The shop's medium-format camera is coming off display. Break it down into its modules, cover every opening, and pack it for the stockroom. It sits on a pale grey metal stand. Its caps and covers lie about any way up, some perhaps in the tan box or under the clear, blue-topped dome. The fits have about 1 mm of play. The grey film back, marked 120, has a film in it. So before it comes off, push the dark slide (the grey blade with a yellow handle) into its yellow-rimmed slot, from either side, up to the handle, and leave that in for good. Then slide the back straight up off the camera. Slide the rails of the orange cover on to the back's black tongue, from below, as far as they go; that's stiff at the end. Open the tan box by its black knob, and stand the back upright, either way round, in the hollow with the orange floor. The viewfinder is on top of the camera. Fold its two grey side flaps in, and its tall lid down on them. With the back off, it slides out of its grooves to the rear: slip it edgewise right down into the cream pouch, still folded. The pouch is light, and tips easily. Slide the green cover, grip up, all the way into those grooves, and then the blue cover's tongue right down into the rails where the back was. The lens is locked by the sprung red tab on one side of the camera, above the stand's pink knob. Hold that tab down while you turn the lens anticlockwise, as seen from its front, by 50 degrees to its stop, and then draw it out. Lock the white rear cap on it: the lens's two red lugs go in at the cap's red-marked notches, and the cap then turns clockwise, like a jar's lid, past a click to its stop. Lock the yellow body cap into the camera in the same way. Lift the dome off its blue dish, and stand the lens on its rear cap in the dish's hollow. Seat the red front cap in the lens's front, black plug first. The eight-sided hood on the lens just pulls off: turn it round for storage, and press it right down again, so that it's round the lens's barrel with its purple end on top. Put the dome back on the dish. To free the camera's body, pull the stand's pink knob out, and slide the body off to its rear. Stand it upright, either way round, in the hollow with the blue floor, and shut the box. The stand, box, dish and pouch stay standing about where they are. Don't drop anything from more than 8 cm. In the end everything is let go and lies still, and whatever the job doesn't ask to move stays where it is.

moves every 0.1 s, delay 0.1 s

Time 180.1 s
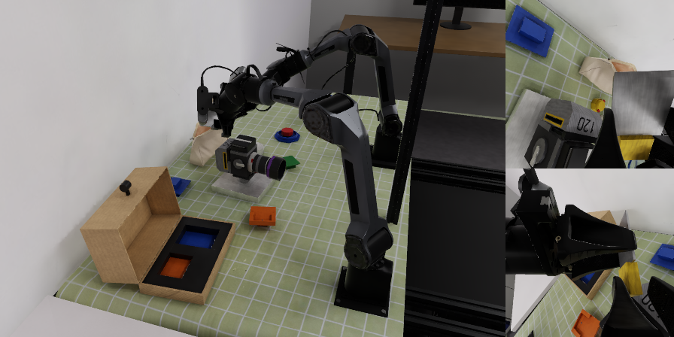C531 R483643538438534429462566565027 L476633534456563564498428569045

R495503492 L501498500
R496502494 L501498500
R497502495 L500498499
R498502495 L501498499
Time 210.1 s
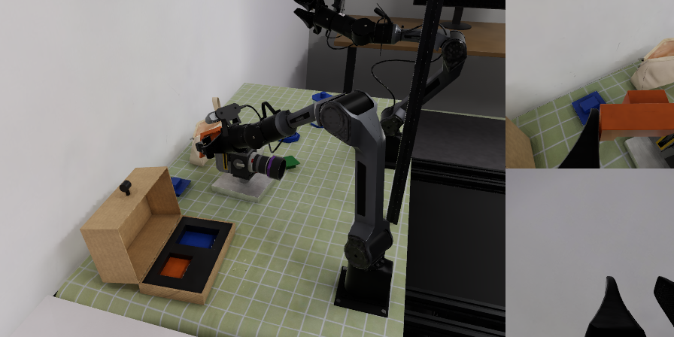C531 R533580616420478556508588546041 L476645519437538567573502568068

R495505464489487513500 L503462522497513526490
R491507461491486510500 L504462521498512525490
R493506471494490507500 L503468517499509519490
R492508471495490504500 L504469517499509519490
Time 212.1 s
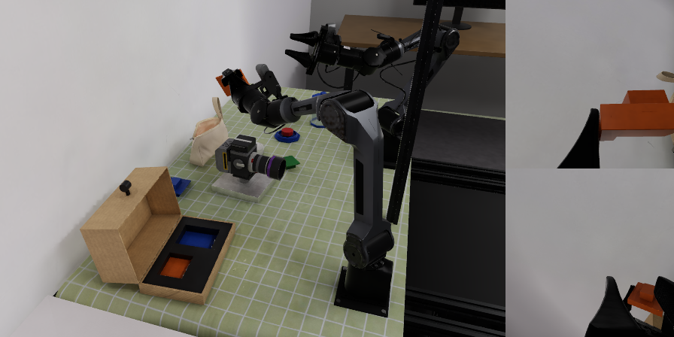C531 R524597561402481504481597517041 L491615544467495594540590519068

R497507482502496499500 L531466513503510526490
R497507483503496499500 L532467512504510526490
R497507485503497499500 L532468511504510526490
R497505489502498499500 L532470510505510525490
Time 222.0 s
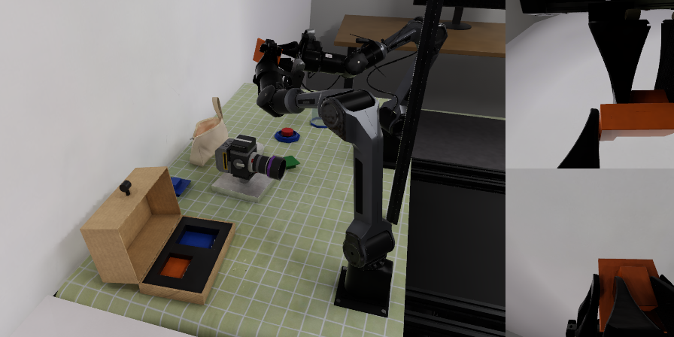C531 R511601552402483494482597518026 L512600553501479598479596521068

R500502501 L502496499501501500515
R500502501 L502496499501501500513
L501497500
R501498500 L501498500
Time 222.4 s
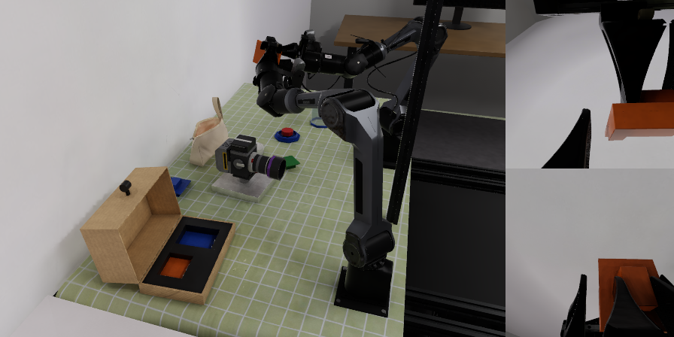C531 R511602552401485494484597518026 L512599552501478598480596521081

R501498499 L501498500
R501498499 L501497500
R501498500 L500501487
R501498500 L500505474
R501498499 L492507465500497499500
R500497500 L482505461499493499500
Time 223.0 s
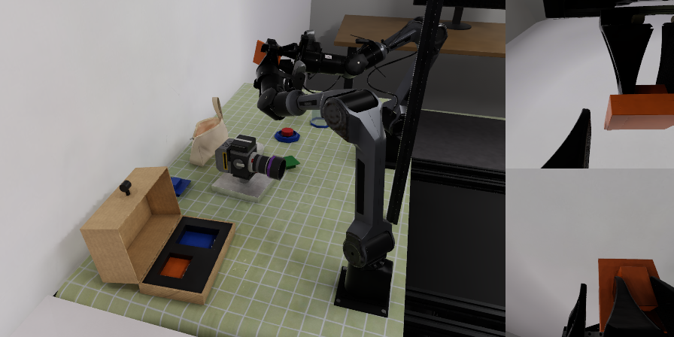C531 R511602552401485494484597518026 L513601548501479598481596521082

R500497500 L471501465497487497500
R500496500 L463500470496483495500
R501494499 L464507480494484494500
R501493499 L461514480492482492500
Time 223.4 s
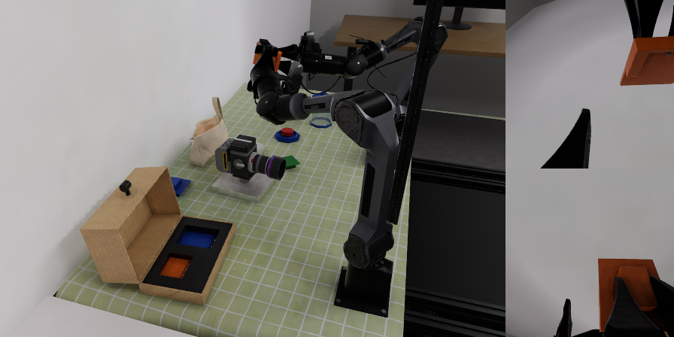C531 R511603553401486494485597518026 L506597537490477597480596521082

R501493498 L459516477492481490500
R500493498 L463515479492483491500
R499497501504499498490 L463516475492482490500
R498502504507497493490 L464517472492482490500
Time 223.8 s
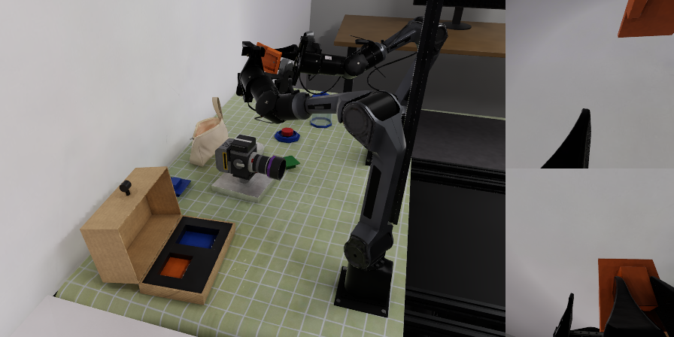C531 R511604553401487494486597518026 L496597529472483594485598514082

R498502504508496493490 L467517473493483490500
R501499505510496492490 L468518470493483489500
R503498507511496492490 L468520467492482488500
R503496507510497493490 L472520469492484489500
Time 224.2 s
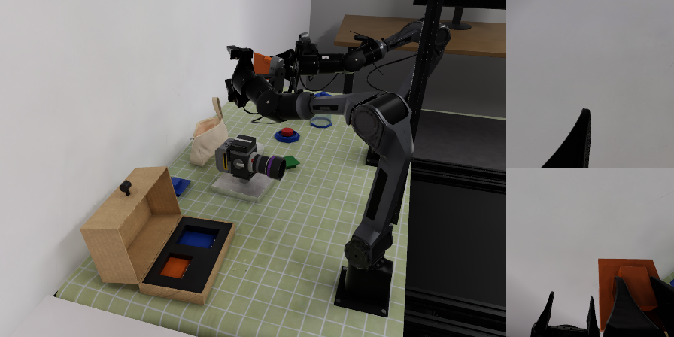C531 R510610556400500491498597524026 L489597522457488590491599509082

R505498511511498492490 L473521467492484488500
R507500514511498490490 L474523463493483487500
R508499513510499492490 L477522466494485487500
R510500515510499491490 L480524464494484486500
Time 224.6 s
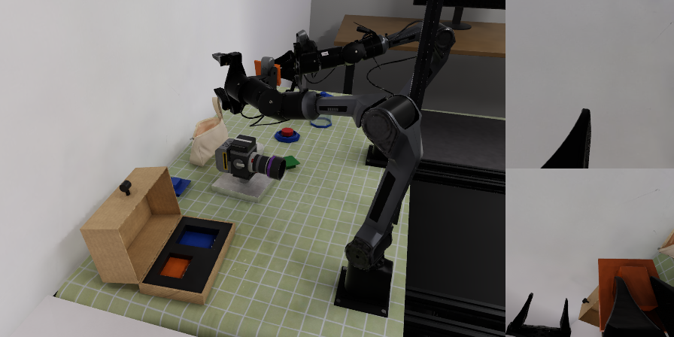C531 R513616561402519490515593535026 L481599509441498580501600504082

R512501519511500490490 L481525461494484486500
R511499518510501492490 L484525464494485487500
R514500520510502491490 L486526462494485486500
R517502522509503490490 L489528460494485484500
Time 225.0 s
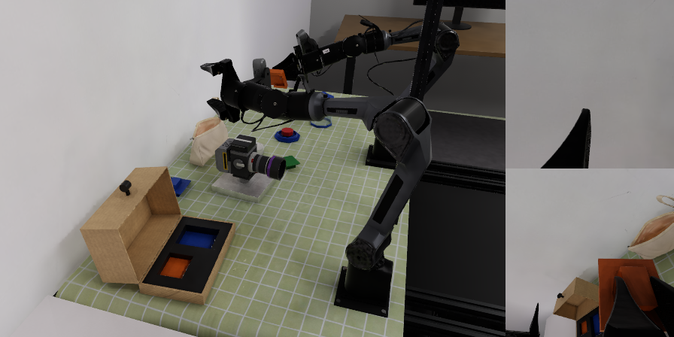C531 R518621568406534492528586543026 L478601499430506571511599503082

R515499520508503492490 L491527464494487485500
R518500522508503491490 L494528462494487484500
R520500524508504490490 L497530460494486483500
R518498521507504491490 L498529464495488484500
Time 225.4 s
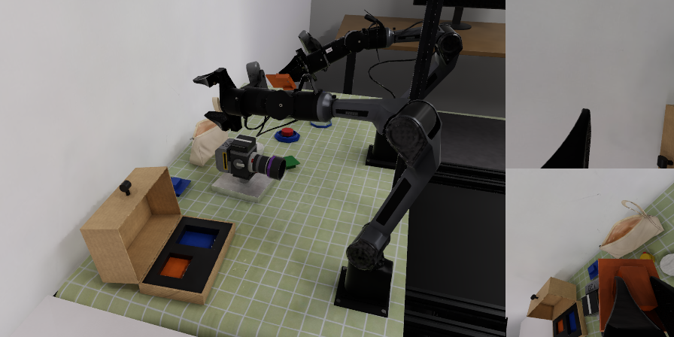C531 R525627576413549499543577547026 L476605488422517561523597503082

R521498522507504491490 L502530463496487483500
R524498524507505490490 L505531462496487483500
R522497522507505491490 L505530465497488484500
R525497522507505490490 L508531464496489483500
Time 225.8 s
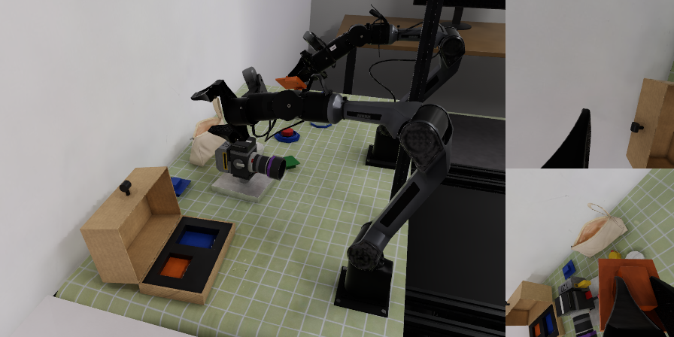C531 R535632585424564509560565548026 L478610476418530549538592507082

R528497523507506490490 L512532464497488482500
R526496521506506491490 L513531467497490482500
R515493513505503496490 L517532467498489481500
R504489506503501501490 L521534467498489480500
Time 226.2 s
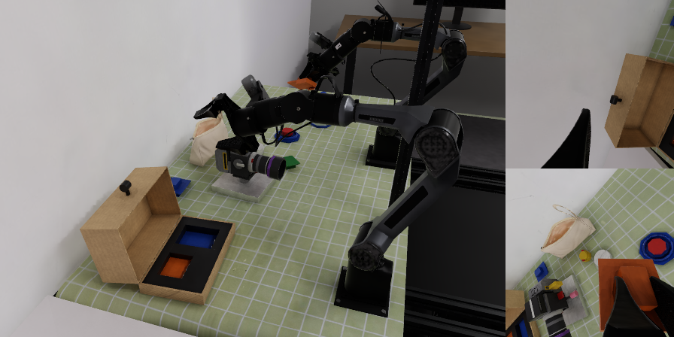C531 R546635592435575517572552545026 L482614465418542539550586513082

R497487501503499504490 L520532471498491481500
R495486500503499505490 L524532472499491480500
R495486500503498505490 L528533473499491479500
R495486499502498505490 L527531476499492481500
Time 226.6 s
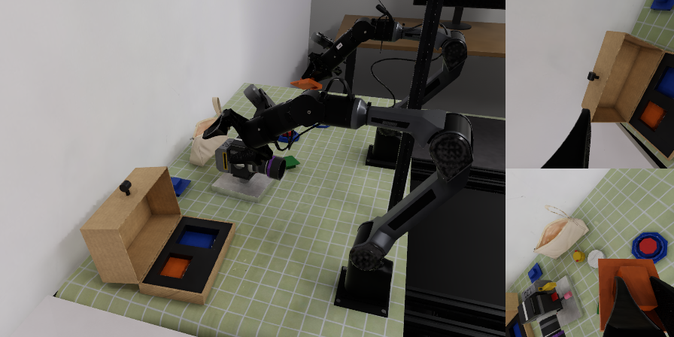C531 R547635593437576518574551545026 L489620457422555532562576520082

R494486499502498504490 L528528480501491479500
R494486498502498504490 L530524483504490478500
R494486498502498505490 L514513499508490481500
R494487498502498505490 L496501515510490486500
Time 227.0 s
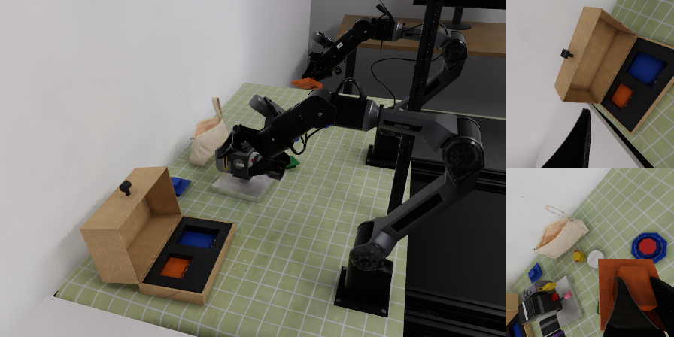C531 R547635593437576519574550545026 L497624452431567527572563530082

R494488498502498505490 L482493524511490490500
R494487498502498505490 L478497530510490491500
R494487499502498504490 L478503532508490491500
R494487499502498505490 L479504534508490491500
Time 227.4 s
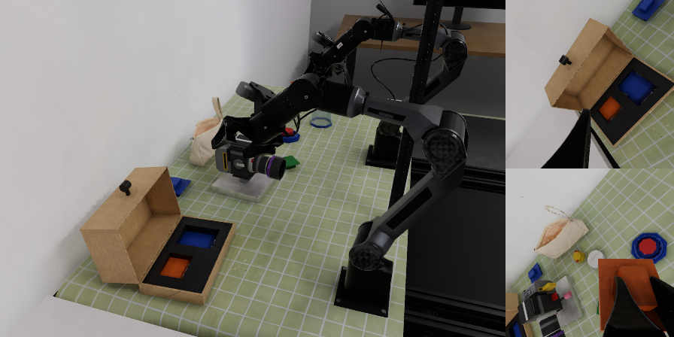C531 R547635593437576519574550545026 L492619461433567531573551547082

R494487498502498505490 L484506524505493493500
R494488498502498505490 L486509525504493493505
R494488498502498505490 L487511530504493493505
R494487498502498505490 L485511537506492492500
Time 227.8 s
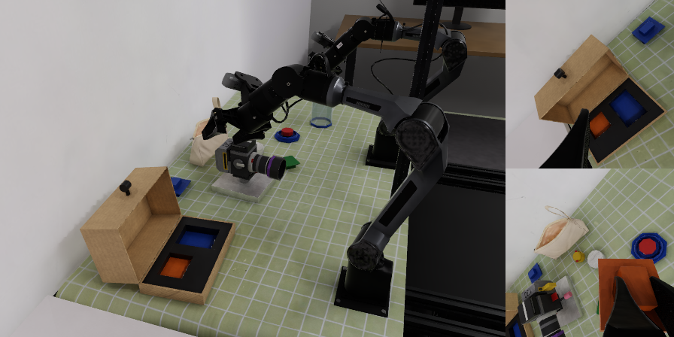C531 R547635593437576519574550545026 L487618472434567533570541558085

R494487498502498505490 L488511527503493493500
R494488498502498504490 L490513527503493493500
R494488498502498504490 L491515531503492493500
R494487498502498505490 L490516537505492493500
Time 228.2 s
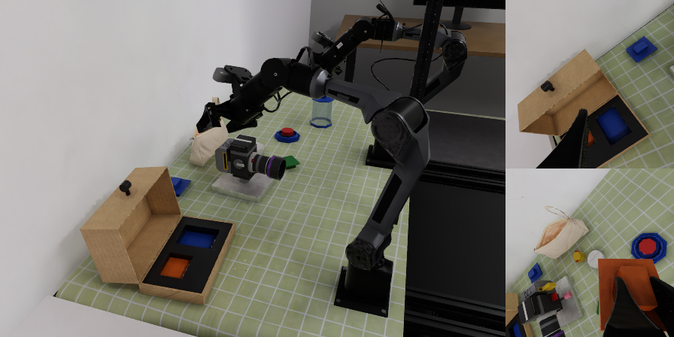C531 R547635593437576519574550545026 L483618484434567535568532566086

R494487498502498505490 L493516527503493494500
R494487498502498505490 L495518527502493494500
R494488498502498504490 L496518532502493494500
R494488498502498505490 L496520538503493494500
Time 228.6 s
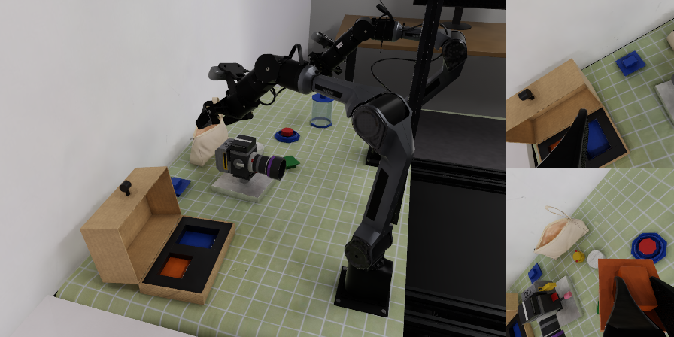C531 R547634593437576519574550545026 L481619496435567536564522574086

R494488499502499504490 L497519527501494495500
R495489499502499504490 L499521527501494495500
R495489499502499504490 L500522530502493495500
R495490499502499504490 L502525536503492495500
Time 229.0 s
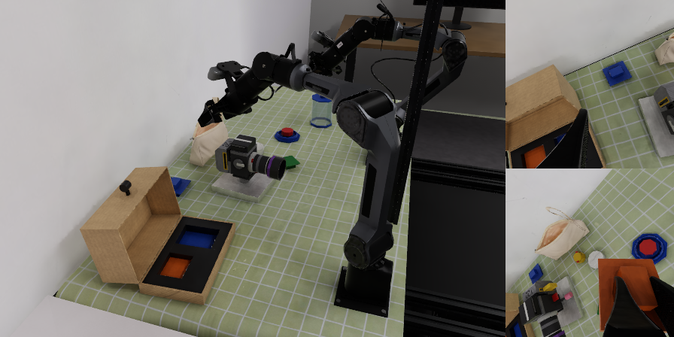C531 R547634594437575519574551545026 L481622507436567538560514579086

R495490499502499504490 L501523526501494496500
R495490499502499504490 L503524525500494496500
R495490499502499504490 L505525528500494496500
R495490499502499504490 L507528533501493495500
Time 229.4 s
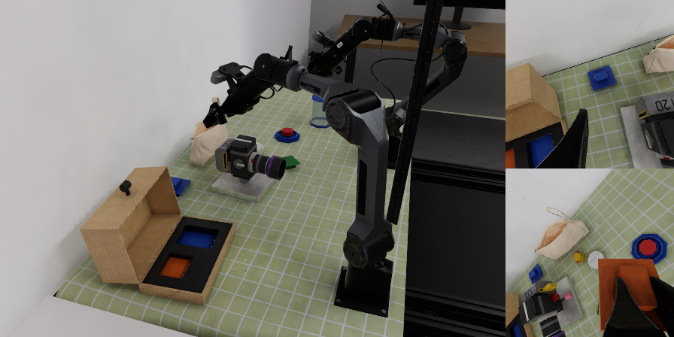C531 R547634594437575519574551545026 L482627518436567538555505583086

R494490499502499504490 L506526524500494496500
R494490498502498504490 L507529521499494496500
R495490498501498504490 L509531521498494496500
R495490499501499504490 L510533524498494496500
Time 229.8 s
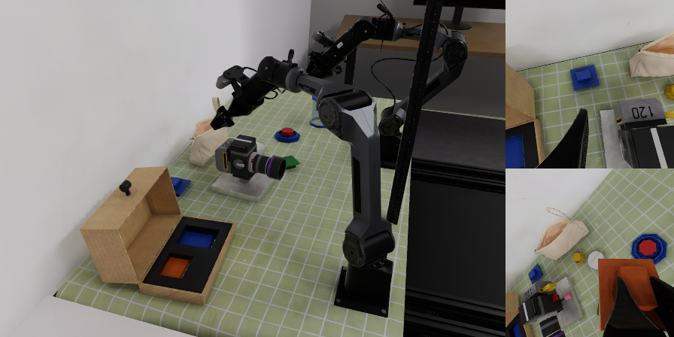C531 R547634594437575519574550545026 L485632529437567538550498586086

R494490498502498504490 L509530519497495497500
R495490499502499504490 L507530510495496497500
R495490499502499504490 L506529502494496498500
R495490499502499504490 L505529499493497498500
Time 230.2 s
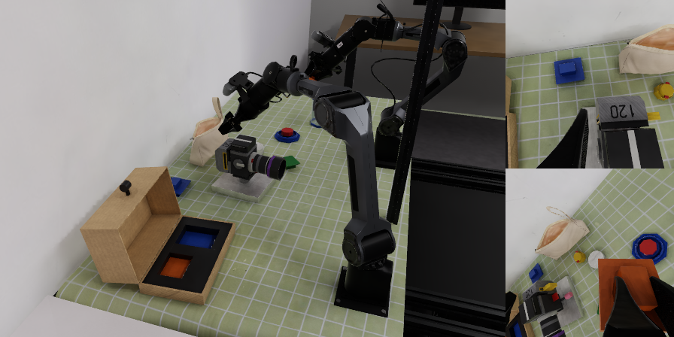C531 R547634593437575519574551545026 L488639536438569537547494588086

R495490499502499504490 L505528497493497498500
R495490499501499504490 L504527497492498498500
R495490499501499504490 L503524496492498498500
R495490499502499504490 L502523495492499499500
